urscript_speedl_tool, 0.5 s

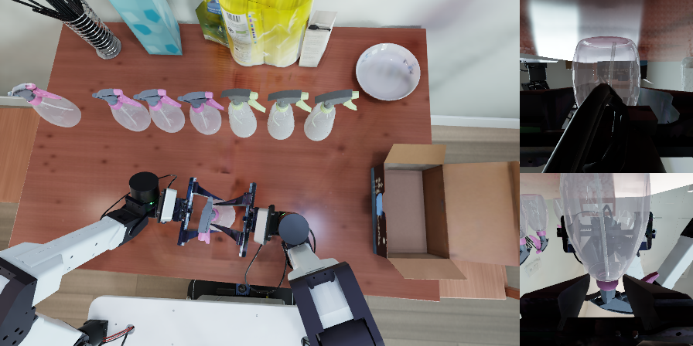R -136 593 14, -99 -6 14, -14 -3 -99, 43. L -147 652 14, 96 24 -13, 14 -1 99, 76. Camera 713, -6 98 19, 100 6 0

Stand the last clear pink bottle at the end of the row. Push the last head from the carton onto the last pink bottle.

speedl(in_tool([-0.047, 0.016, -0.170, 0.66, 0.37, 0.06]), a=5) # right
rq_move(129) # right
speedl(in_tool([-0.051, 0.014, -0.046, -0.11, 0.01, -0.03]), a=5) # left
rq_move(153) # left
